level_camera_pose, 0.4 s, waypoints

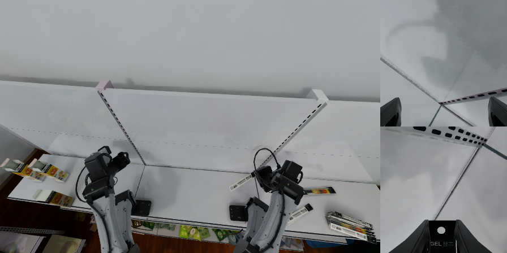R 334 712 261, -8 81 58, 36 57 -74, 24. L -361 673 325, -11 60 79, 83 -38 41, 77. Camera 882, 0 78 62, 100 0 0
R583678315492581558536557426024 L410668331489560579583462541077

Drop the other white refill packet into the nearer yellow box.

R556671313453565560543576452020 L436670329537556575579439507078
